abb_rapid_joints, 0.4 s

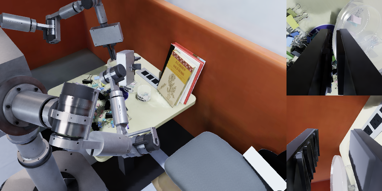R joints 138 -90 -115 -93 -2 63 117, 515 -21 197, 84 40 -37, -26 -31 -91, 30. L joints 21 90 -64 -71 -51 104 -111, 472 119 172, 4 -26 -96, 74 -64 20, 4. Camera -107 -822 939, 46 56 -69, 77 -64 -1
T_ROB_R: MoveAbsJ [137.6,-90.1,-115.4,-92.7,-2.4,62.9,116.5], vmax, fine, tool0;
T_ROB_R: g_MoveTo 29.8;
T_ROB_L: MoveAbsJ [21.3,89.5,-63.9,-71.3,-51.1,103.7,-111.1], vmax, fine, tool0;
T_ROB_L: g_MoveTo 4.4;

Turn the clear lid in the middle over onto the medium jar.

T_ROB_R: MoveAbsJ [132.5,-89.0,-122.2,-95.0,-4.5,50.2,127.7], vmax, fine, tool0;
T_ROB_L: g_MoveTo 0.0;
